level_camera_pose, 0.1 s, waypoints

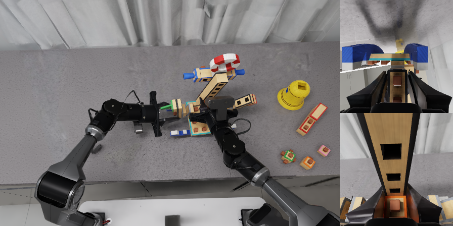R 109 713 379, -20 35 91, 98 14 16, 31. L 7 756 352, 87 45 21, -14 -18 97, 31. Camera 888, -2 91 42, 100 2 0
R527678345480535591598514516031 L502689338587545521486482597031

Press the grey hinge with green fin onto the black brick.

R527678345480535592598514516000 L501690338596524516488483598000
